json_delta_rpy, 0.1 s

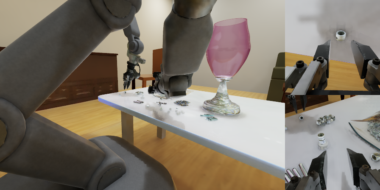R 267 42 58, 47 81 -34, 87 -50 0, 30. L 299 323 42, -7 31 -95, -98 -22 0, 29. Camera -287 -452 217, 68 70 -23, 72 -70 0

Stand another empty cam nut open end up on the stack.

{"right": {"grip": 0.33}, "left": {"position": {"x": -1.8, "y": -0.3, "z": -2.2}, "rotation": {"roll": -0.1, "pitch": 0.1, "yaw": 0.3}}}
